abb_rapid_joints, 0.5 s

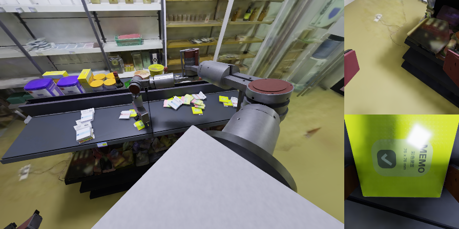R joints -17 65 3 -67 78 81 -34, 540 -310 16, -2 1 -100, 97 -23 -2, 84. L joints -81 -89 102 -101 16 46 -19, 560 434 -93, 75 3 -66, 3 -100 -1, 84. Torso joints 392. Base. Head -49 49. Camera 38 -43 700, 44 -51 -74, -75 -67 2
T_ROB_R: MoveAbsJ [-17.1,64.8,3.3,-66.8,78.5,80.6,-34.3], vmax, fine, tool0;
T_ROB_R: g_MoveTo 84.0;
T_ROB_L: MoveAbsJ [-81.4,-89.3,102.1,-101.5,16.3,45.9,-19.5], vmax, fine, tool0;
T_ROB_L: g_MoveTo 84.0;
Set_torso [392.2];
Set_base [0.0,0.0,0.0];
Set_head [-48.7,48.6];

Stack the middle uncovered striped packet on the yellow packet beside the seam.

T_ROB_R: MoveAbsJ [-14.5,64.1,3.5,-68.9,79.9,83.2,-33.6], vmax, fine, tool0;
